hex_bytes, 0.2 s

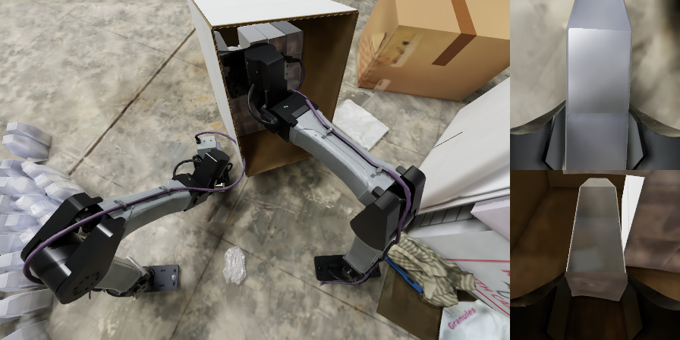R -67 397 449, -39 23 89, 9 97 -21, 50. L -120 707 277, -1 71 70, 99 -9 10, 53. Camera 728, 2 93 37, 100 -3 0

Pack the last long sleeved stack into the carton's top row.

8007ED7F68008008001EE8068147F67EB7FE814DDE
